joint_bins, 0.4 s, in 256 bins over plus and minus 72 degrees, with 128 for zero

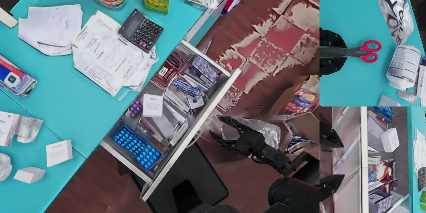R joints 79 -21 -17 -134 -15 -2 14, 166 -280 -63, 74 27 -62, 34 -94 0, 60. L joints -45 115 -99 -93 80 -23 -33, 282 609 32, 67 -25 -70, -35 -94 0, 19. Camera 264 -71 753, 11 -8 -99, -54 -84 1

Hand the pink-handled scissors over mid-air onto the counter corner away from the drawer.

128 127 128 128 128 128 127 150 128 126 127 129 128 127 129 0
